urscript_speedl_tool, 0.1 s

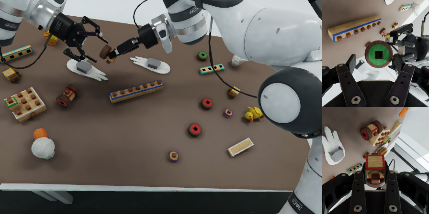R -79 551 545, -83 44 -34, -8 -70 -71, 32. L -118 543 545, 88 44 -19, 46 -66 59, 74. Camera 714, 14 84 53, 99 -16 0

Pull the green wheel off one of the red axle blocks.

speedl(in_tool([0.000, 0.000, 0.000, 0.00, 0.00, 0.00]), a=5) # right
rq_move(255) # right
speedl(in_tool([0.000, -0.001, 0.022, 0.00, 0.00, 0.00]), a=5) # left
rq_move(40) # left
